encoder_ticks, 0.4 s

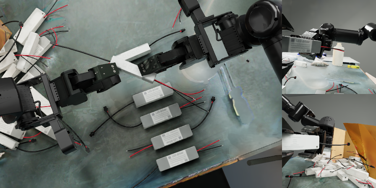R joints -26 -20 11 -70 -70 88 42, 423 -49 165, -3 100 -3, 8 -3 -100, 31. L joints -51 35 -74 -59 -56 -59 36, 439 16 163, 1 -100 -3, -5 2 -100, 53. Camera 221 35 975, 19 -7 -98, -35 -94 0
1753,1822,2176,1252,1256,3046,2525,31,1463,2441,1207,1378,1411,1372,2457,53

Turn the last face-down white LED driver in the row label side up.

1760,1819,2169,1285,1170,3048,2453,0,1457,2415,1204,1395,1367,1385,2504,54
